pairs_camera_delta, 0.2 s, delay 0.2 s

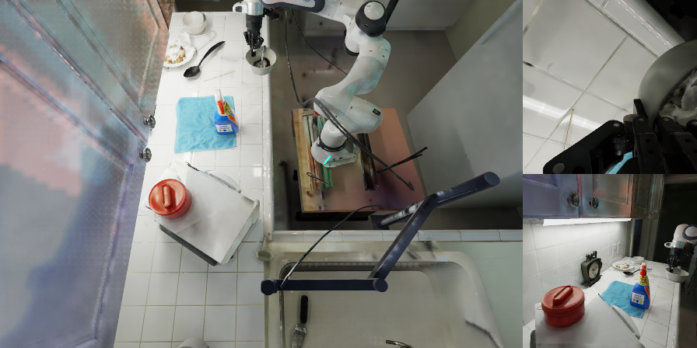R -41 -592 1180, -5 67 74, 62 60 -50, 6. Camera 990, 0 -37 -93

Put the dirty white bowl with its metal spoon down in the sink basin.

position x=+7 y=+20 z=-6 rotation rx=+0.0 ry=+0.8 rz=-1.5 grip=-6
